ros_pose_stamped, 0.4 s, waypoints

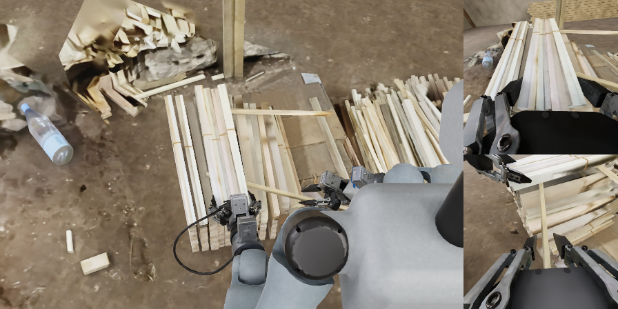R 344 147 242, 25 71 -66, 97 -23 12, 35. L 339 349 269, 89 19 -41, 19 -98 -4, 92. Camera -343 343 1507, 55 0 -84, 0 -100 0
right_pose: {position: {x: 0.3438, y: 0.1473, z: 0.2424}, orientation: {x: -0.700, y: -0.582, z: -0.355, w: 0.211}}
right_gripper: {position: 0.0349}
left_pose: {position: {x: 0.3390, y: 0.3489, z: 0.2693}, orientation: {x: -0.838, y: -0.067, z: -0.538, w: 0.070}}
left_gripper: {position: 0.0922}

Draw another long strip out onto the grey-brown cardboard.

right_pose: {position: {x: 0.3467, y: 0.1518, z: 0.2353}, orientation: {x: -0.702, y: -0.581, z: -0.354, w: 0.211}}
right_gripper: {position: 0.0000}
left_pose: {position: {x: 0.3390, y: 0.3489, z: 0.2693}, orientation: {x: -0.837, y: -0.067, z: -0.538, w: 0.070}}
left_gripper: {position: 0.0549}
